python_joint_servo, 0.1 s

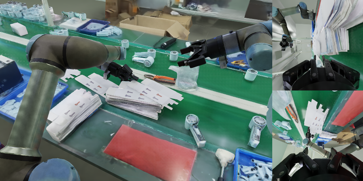R joints 99 -67 85 -111 -29 -90, 578 160 332, -12 87 -48, -98 -17 -7, 88. L joints 108 -30 58 -56 -157 67, 668 406 79, -5 -98 -19, 4 19 -98, 26. Camera -116 9 729, 69 34 -64, 45 -89 0
right.servo_j([1.726, -1.170, 1.481, -1.944, -0.502, -1.576])
right.gripper.move(0.088)
left.servo_j([1.884, -0.532, 1.009, -0.969, -2.738, 1.170])
left.gripper.move(0.026)

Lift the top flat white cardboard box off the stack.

left.servo_j([1.876, -0.532, 1.008, -0.952, -2.742, 1.182])
